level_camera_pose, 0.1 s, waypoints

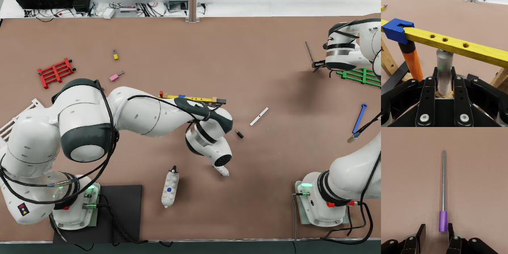R 673 1021 723, -8 87 49, 99 1 15, 37. L 26 967 456, -25 49 84, 96 -1 30, 22. Camera 1055, 0 94 34, 100 0 0
R668755431492587549599501515037 L506742364475549584596499530022

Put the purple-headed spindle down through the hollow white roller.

R669758434493586550599501513037 L506742364475549584596499530001
